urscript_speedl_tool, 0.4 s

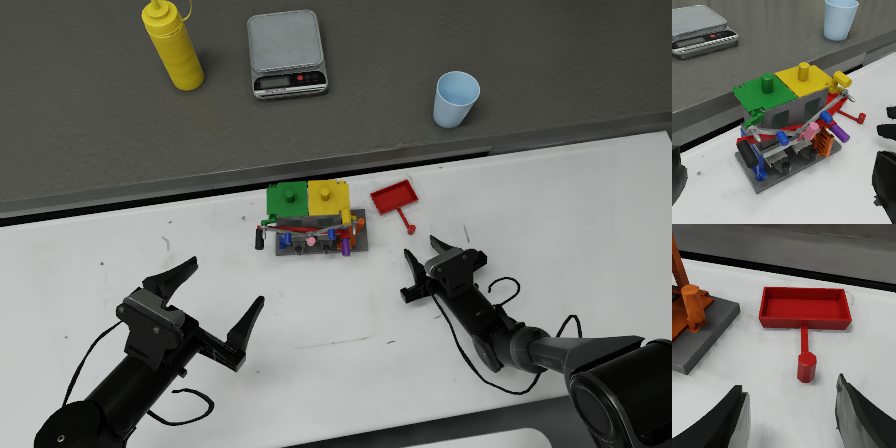R 156 751 261, -39 43 81, 90 -1 43, 44. L -148 554 141, 47 36 81, 87 0 -50, 98. Camera 794, 0 92 38, 100 0 0

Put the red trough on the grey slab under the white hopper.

speedl(in_tool([0.001, -0.001, 0.001, 0.00, 0.01, 0.00]), a=5) # right
rq_move(139) # right
speedl(in_tool([0.000, 0.000, 0.000, 0.00, 0.00, 0.00]), a=5) # left
rq_move(2) # left
